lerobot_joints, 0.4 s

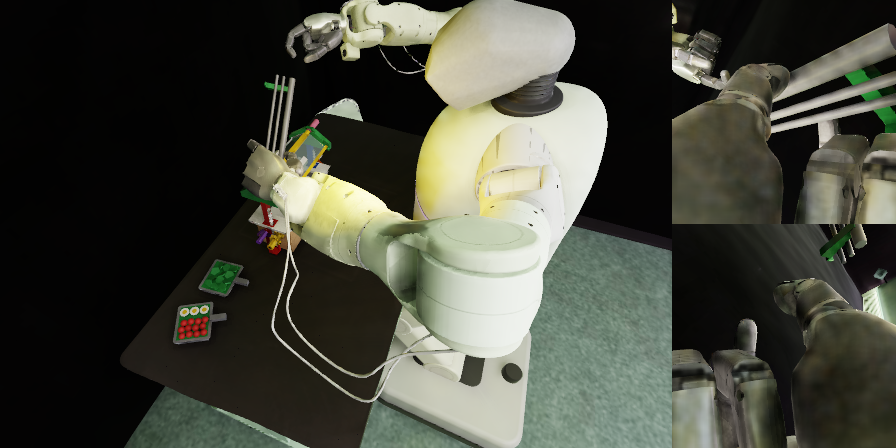R joints 93 -61 15 97 -48 6 -8, 534 -116 467, 13 92 -38, -99 10 -10, 26, tips -31 -79 199, -28 -109 198, -15 -76 100, 4 -80 92, 22 -87 79. L joints 159 -62 -74 119 -34 -24 5, 477 162 383, 28 -83 -48, 96 23 16, 38, tips -36 82 196, -35 130 196, -12 79 98, 5 80 91, 24 86 80. Camera 148 690 863, 22 -61 -76, -94 -34 0
{"right_j1.pos": 92.9, "right_j2.pos": -60.5, "right_j3.pos": 15.0, "right_j4.pos": 97.2, "right_j5.pos": -48.3, "right_j6.pos": 6.0, "right_j7.pos": -8.0, "right_grip.pos": 27, "right_thumb_x.pos": -31.4, "right_thumb_y.pos": -79.4, "right_thumb_z.pos": 198.7, "right_index_x.pos": -27.5, "right_index_y.pos": -109.4, "right_index_z.pos": 198.1, "right_middle_x.pos": -15.5, "right_middle_y.pos": -75.8, "right_middle_z.pos": 99.6, "right_ring_x.pos": 3.7, "right_ring_y.pos": -80.2, "right_ring_z.pos": 92.2, "right_little_x.pos": 22.1, "right_little_y.pos": -87.1, "right_little_z.pos": 79.2, "left_j1.pos": 158.7, "left_j2.pos": -62.4, "left_j3.pos": -74.3, "left_j4.pos": 118.9, "left_j5.pos": -33.7, "left_j6.pos": -24.5, "left_j7.pos": 5.4, "left_grip.pos": 40, "left_thumb_x.pos": -36.0, "left_thumb_y.pos": 81.7, "left_thumb_z.pos": 196.1, "left_index_x.pos": -35.3, "left_index_y.pos": 129.8, "left_index_z.pos": 196.2, "left_middle_x.pos": -12.2, "left_middle_y.pos": 79.2, "left_middle_z.pos": 97.7, "left_ring_x.pos": 5.3, "left_ring_y.pos": 80.2, "left_ring_z.pos": 91.3, "left_little_x.pos": 24.5, "left_little_y.pos": 85.7, "left_little_z.pos": 80.5}

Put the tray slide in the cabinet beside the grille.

{"right_j1.pos": 115.3, "right_j2.pos": -61.0, "right_j3.pos": -4.9, "right_j4.pos": 112.5, "right_j5.pos": -26.7, "right_j6.pos": -9.4, "right_j7.pos": -14.2, "right_grip.pos": 30, "right_thumb_x.pos": -31.2, "right_thumb_y.pos": -80.1, "right_thumb_z.pos": 198.4, "right_index_x.pos": -27.5, "right_index_y.pos": -109.3, "right_index_z.pos": 198.1, "right_middle_x.pos": -15.4, "right_middle_y.pos": -75.7, "right_middle_z.pos": 99.7, "right_ring_x.pos": 3.7, "right_ring_y.pos": -80.2, "right_ring_z.pos": 92.2, "right_little_x.pos": 22.0, "right_little_y.pos": -87.3, "right_little_z.pos": 79.1, "left_j1.pos": 158.7, "left_j2.pos": -62.4, "left_j3.pos": -74.3, "left_j4.pos": 118.9, "left_j5.pos": -33.7, "left_j6.pos": -24.5, "left_j7.pos": 5.4, "left_grip.pos": 27, "left_thumb_x.pos": -36.0, "left_thumb_y.pos": 81.6, "left_thumb_z.pos": 196.2, "left_index_x.pos": -35.3, "left_index_y.pos": 129.8, "left_index_z.pos": 196.2, "left_middle_x.pos": -12.3, "left_middle_y.pos": 79.3, "left_middle_z.pos": 97.6, "left_ring_x.pos": 5.3, "left_ring_y.pos": 80.3, "left_ring_z.pos": 91.1, "left_little_x.pos": 24.5, "left_little_y.pos": 85.7, "left_little_z.pos": 80.5}
